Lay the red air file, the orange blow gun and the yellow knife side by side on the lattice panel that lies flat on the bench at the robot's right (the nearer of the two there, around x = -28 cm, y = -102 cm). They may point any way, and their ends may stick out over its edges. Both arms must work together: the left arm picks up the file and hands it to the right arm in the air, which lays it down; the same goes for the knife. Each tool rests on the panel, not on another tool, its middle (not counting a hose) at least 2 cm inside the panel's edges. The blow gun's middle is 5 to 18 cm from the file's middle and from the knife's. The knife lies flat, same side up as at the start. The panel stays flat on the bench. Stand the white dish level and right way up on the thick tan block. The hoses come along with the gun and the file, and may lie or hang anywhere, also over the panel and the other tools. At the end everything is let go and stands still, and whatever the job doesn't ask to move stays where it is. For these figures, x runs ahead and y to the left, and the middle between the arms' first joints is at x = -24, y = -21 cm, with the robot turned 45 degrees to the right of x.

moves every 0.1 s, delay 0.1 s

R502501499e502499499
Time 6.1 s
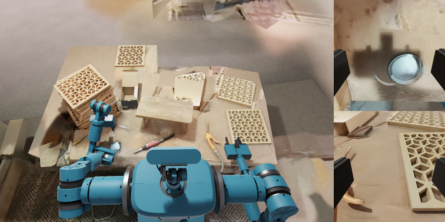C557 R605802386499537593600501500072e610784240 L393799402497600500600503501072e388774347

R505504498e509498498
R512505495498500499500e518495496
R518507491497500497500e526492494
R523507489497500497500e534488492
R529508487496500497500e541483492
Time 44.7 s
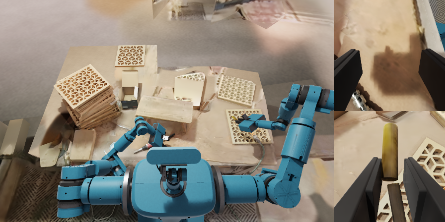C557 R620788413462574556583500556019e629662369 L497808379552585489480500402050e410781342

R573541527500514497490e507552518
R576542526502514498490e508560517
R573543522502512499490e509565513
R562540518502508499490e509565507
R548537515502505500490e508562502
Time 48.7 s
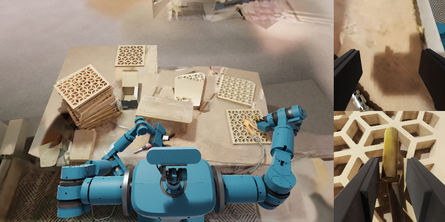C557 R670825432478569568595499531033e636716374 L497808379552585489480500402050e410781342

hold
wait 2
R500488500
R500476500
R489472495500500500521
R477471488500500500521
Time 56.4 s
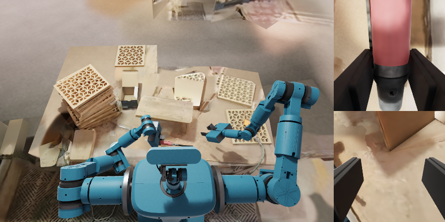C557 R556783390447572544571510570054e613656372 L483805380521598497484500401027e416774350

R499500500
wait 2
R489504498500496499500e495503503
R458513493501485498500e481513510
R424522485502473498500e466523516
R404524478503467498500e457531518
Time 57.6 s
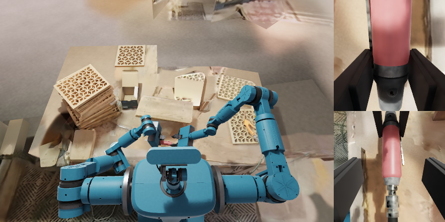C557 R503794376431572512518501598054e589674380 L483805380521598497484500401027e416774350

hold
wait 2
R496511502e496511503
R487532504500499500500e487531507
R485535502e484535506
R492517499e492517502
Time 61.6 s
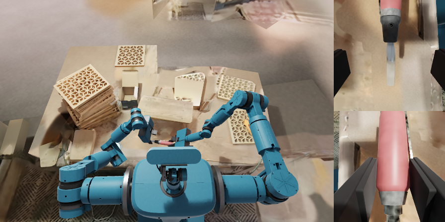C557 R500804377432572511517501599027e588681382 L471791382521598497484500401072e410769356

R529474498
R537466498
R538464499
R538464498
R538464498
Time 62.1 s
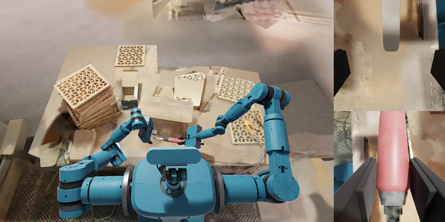C557 R519787375432572510516501599027e607668378 L471791382521598497484500401072e410769356

R538463499
R532469499
R527474500
R514486501
R502495502
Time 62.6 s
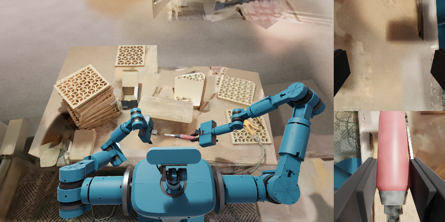C557 R534773374432572511517501599027e632659369 L471791382521598497484500401072e410769356

hold
hold
R506500504499503502490e511506498
R521501514497513507490e532514492
R543504527495524511490e551523483
R568511537496533512490e562527473
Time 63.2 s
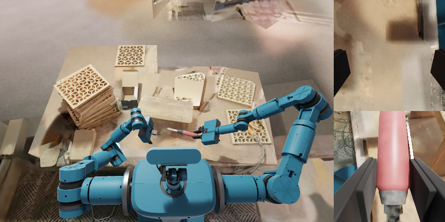C557 R540772379428567519530505595027e641662366 L471791382521598497484500401072e410769356

R584516538499536509490e561528466
R585520528499532503490e551523466
R560515515499522501490e531514476
R524506504500508500490e512506491
R504502500
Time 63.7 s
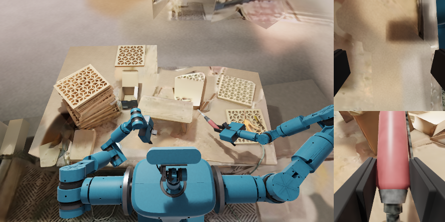C557 R576780393441561553573512567027e666674353 L471791382521598497484500401072e410769356

hold
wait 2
R513513508499505499490e500507502
R548547524495517496490e501523508
R588581531493527493490e502541511
R610593524494531490490e502550510
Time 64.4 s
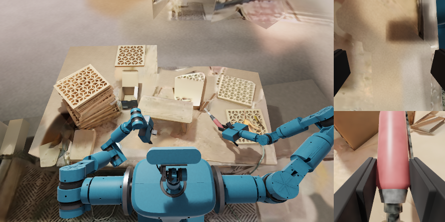C557 R596798404458566562587510548027e667682354 L471791382521598497484500401072e410769356

R607582510496527489490e502547506
R572552500497516492490e502531502
R527520497498506496490e501512500
R504504499
hold
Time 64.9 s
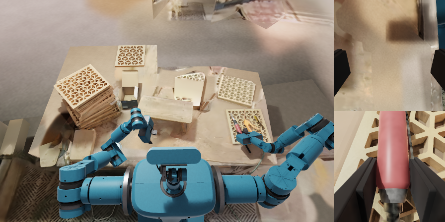C557 R628822406485573567598500522027e668697356 L471791382521598497484500401072e410769356

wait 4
R500502500
R500503500
R500502500
R500502500
R500503500
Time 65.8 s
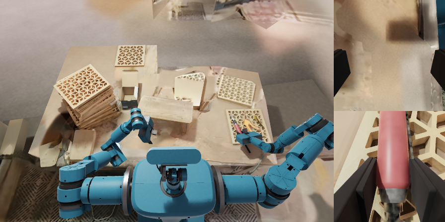C557 R628823406485573567598500522027e667697357 L471791382521598497484500401072e410769356

R500502500
R500502500
R500502500
R500502500
R500502500
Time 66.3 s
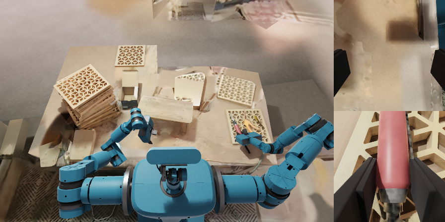C557 R628825406485573567598500521027e667699357 L471791382521598497484500401072e410769356

R500502500
R500502500
R500502500
R500502500
R500500500
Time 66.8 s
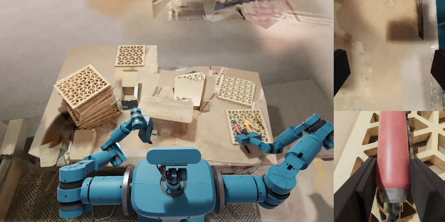C557 R628825407485572567598500521027e667699357 L471791382521598497484500401072e410769356

R500500500
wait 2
R500500500500500500515
R500500500500500500515
R500500500500500500510
hold
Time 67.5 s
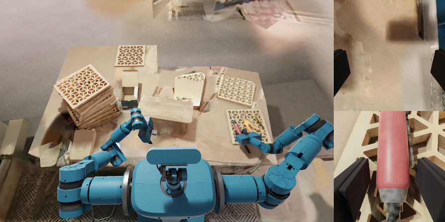C557 R628825407485572567598500521041e667698357 L471791382521598497484500401072e410769356

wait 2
R500488500
R500476500
R501471496500500500531
R501470491500500500531
R501466489501500500519
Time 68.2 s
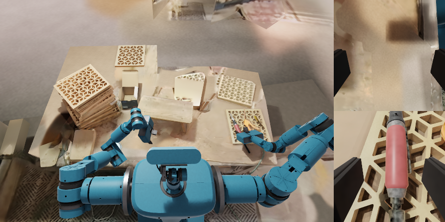C557 R627814404484573567597500522069e671690352 L471791382521598497484500401072e410769356

R501462488
R501466490
R501473492
R500485496
R500496500
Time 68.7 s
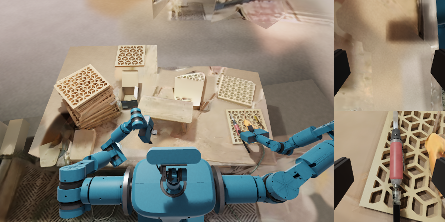C557 R627799400484572568597500522072e676679342 L471791382521598497484500401072e409769356

hold
hold
L488508506499495500500e492505495
L454531518497483502500e470519482
L410557525495471505500e446530464
L373570521495464509500e431532450
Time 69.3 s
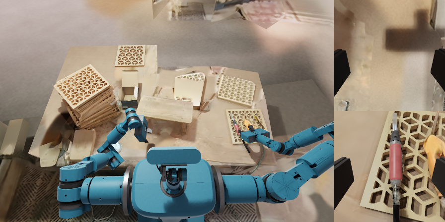C557 R627798400484572568598500522072e676678342 L451804390519598499508497400072e398774348

L354566508497464513500e430525444
L364550494498470514500e441515449
L411528490499482510500e463506467
L465510494499494505500e486501487
L494502498
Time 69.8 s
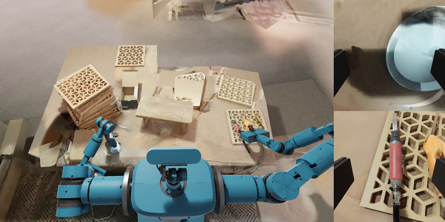C557 R627798400484572568598500522072e676678342 L397826390501600500550500414072e373783327

hold
hold
hold
L500500500500500500460
L501501501501500500460
L501502501501500500471
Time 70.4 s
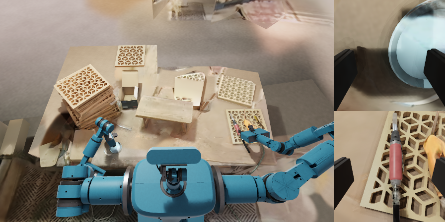C557 R627798400484572568598500522072e676678342 L396826390500600500551501414044e373783327

L501503500500500500487
L501502500500500500495
L501502499
L501502500
L501502500
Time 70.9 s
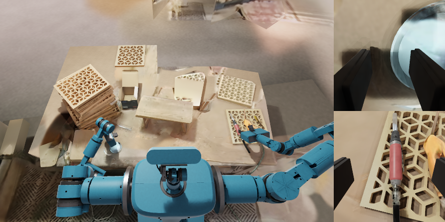C557 R627798400484572568598500522072e676678342 L397827390500600501551501414032e373784327

L501502500
L501502500e506503499
L501502500e507503498
L501502500
L500502500
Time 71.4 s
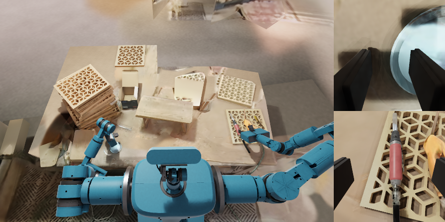C557 R627798400484572568598500522072e676678342 L397828390500600501551501414032e375784326

L500503500
L500502500
L500502500
L500502500
L500502500
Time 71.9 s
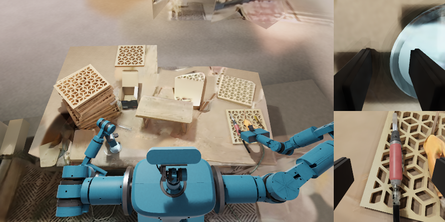C557 R627798400484572568598500522072e676678342 L397829390500600501551501414032e375785326

L500503500
L500502500
L501501500
L500500500
L500500500
L500500499
L500498499
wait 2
L500499500
L500499500500500500468
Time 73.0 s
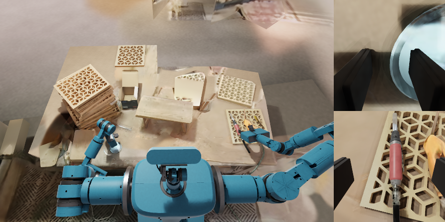C557 R627798400484572568598500522072e676678342 L397829390500600501551501414032e375785326

L500500500500500500468
L500500500500500500482
L500500500500500500492
L500500501500500500492
L500500500500500500492
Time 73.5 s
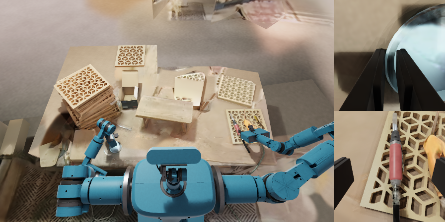C557 R627798400484572568598500522072e676678342 L397829390500600501551501414009e374784326

L495494500
L489489500
L482482501
L477476501
L472471501
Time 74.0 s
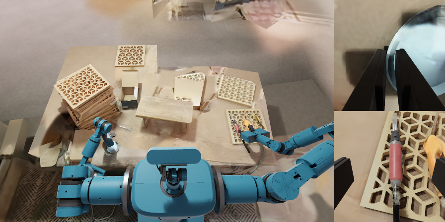C557 R627798400484572568598500522072e676678342 L391822389500600500550500414008e371782327

L469469502
L469468502e488488510
L469468501e489488510
L469468502
L469468502
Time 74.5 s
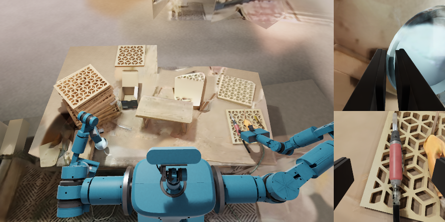C557 R627798400484572568598500522072e676678342 L374805389500600500550500414007e363776331

L474473501
L478477502
L488488501
L497497501
hold
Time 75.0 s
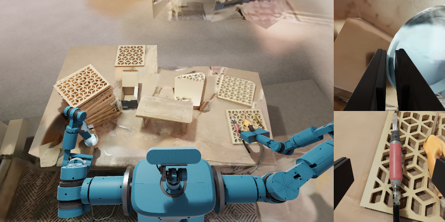C557 R627798400484572568598500522072e676678342 L364795390500600501551501414007e356769334

hold
L496504499498501500494e495498498
L484515496494502498494e483493493
L468525492491502496494e470487487
L457529488489500495494e463481483
L454528484489498495494e463478483
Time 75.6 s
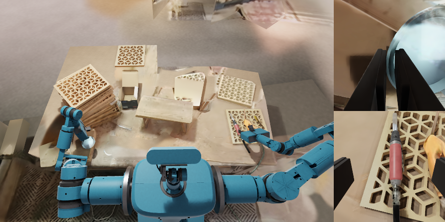C557 R627798400484572568598500522072e676678342 L353805387506599489548487413007e347765330

L457521485492497496494e469480485
L471511489496497497494e481486490
L489504495e493495496
L498500499
hold
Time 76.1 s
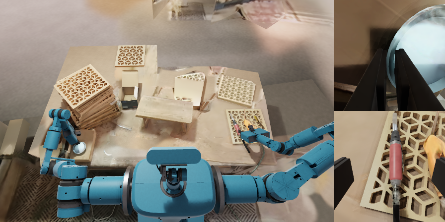C557 R627798400484572568598500522072e676678342 L341811382511598482550479416007e337758325

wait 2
L500501500
L500502500
L500503500
L500503500
hold
L500502500
L500502500
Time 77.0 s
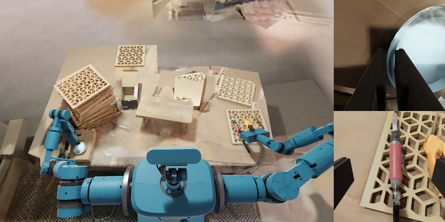C557 R627798400484572568598500522072e676678342 L341812382511598482550479416007e337759325

L500502500
L500503500
L500502500
L500502500
L500503500
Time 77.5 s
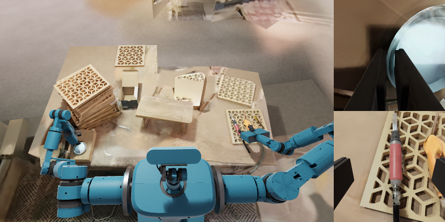C557 R627798400484572568598500522072e676678342 L341813382511598482550479416007e337759324

L500503500
L500500500
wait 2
L500499500
L501498500
hold
L500499500500500500518
L500498500500500500518
L500497500500500500509
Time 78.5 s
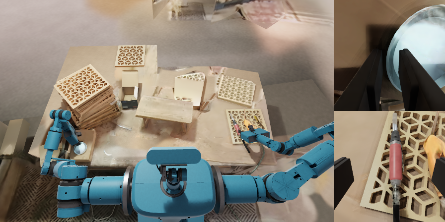C557 R627798400484572568598500522072e676678342 L341813382511598482550479416023e337759325

L500497500
L500491500
L500484500
L500480501500500500540
L500479501500500500540
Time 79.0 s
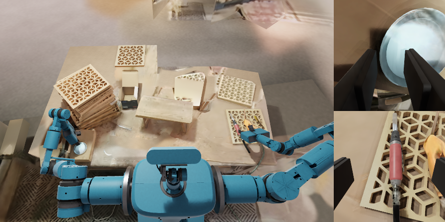C557 R627798400484572568598500522072e676678342 L342809381512598481550478416030e337758325

L499472501501500500536
L499466501501500500520
L500470501500500500505
L500475501
L500486501
